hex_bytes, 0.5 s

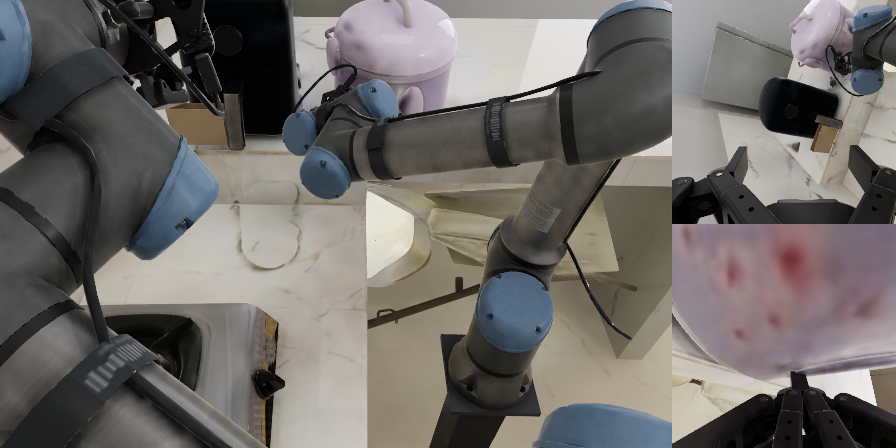R 134 689 922, 63 45 63, 57 -82 2, 0. L -181 271 544, 8 42 90, 30 86 -42, 88. Camera 761, 0 73 69, 100 0 0

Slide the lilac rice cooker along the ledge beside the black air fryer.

8777FA846803803807FEA80080080080080080000C
